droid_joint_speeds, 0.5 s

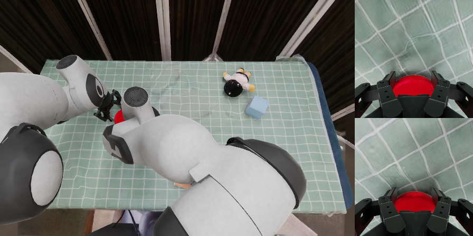R joints 36 40 3 -110 14 161 99, 510 179 19, 9 22 -97, -88 47 3, 60. L joints -3 32 8 -118 -23 141 -85, 557 269 25, -9 -18 -98, 88 -47 0, 60. Camera 226 -18 826, 37 1 -93, 3 -100 0

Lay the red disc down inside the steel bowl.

[-0.16, -0.50, 0.11, -0.47, 0.11, 0.07, -0.20, 0.30, -0.10, -0.38, 0.02, -0.19, -0.01, -0.22, -0.15, 0.30]
